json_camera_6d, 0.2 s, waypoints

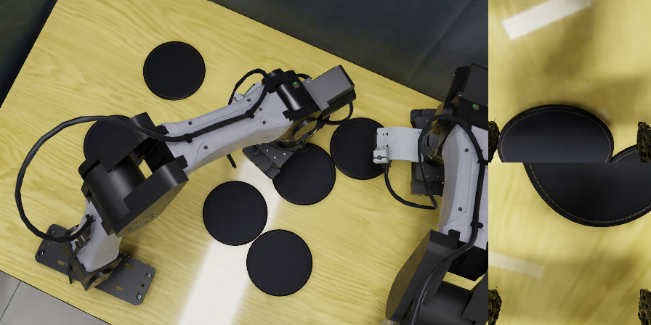R 302 -5 1030, 2 19 98, 5 -98 19, 94. L 71 -33 1047, 4 19 98, 69 -71 11, 94. Camera 1059, 0 -21 -98
{"right": {"position": [0.302, -0.005, 1.030], "rotation": [-0.998, -0.049, 0.026, 0.053, -0.981, 0.185], "gripper": 0.094}, "left": {"position": [0.071, -0.033, 1.047], "rotation": [-0.722, -0.674, 0.156, 0.691, -0.714, 0.110], "gripper": 0.094}}

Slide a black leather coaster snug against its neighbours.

{"right": {"position": [0.302, -0.005, 1.030], "rotation": [-0.998, -0.049, 0.026, 0.053, -0.981, 0.185], "gripper": 0.094}, "left": {"position": [0.064, -0.024, 1.062], "rotation": [-0.734, -0.665, 0.138, 0.679, -0.719, 0.147], "gripper": 0.094}}
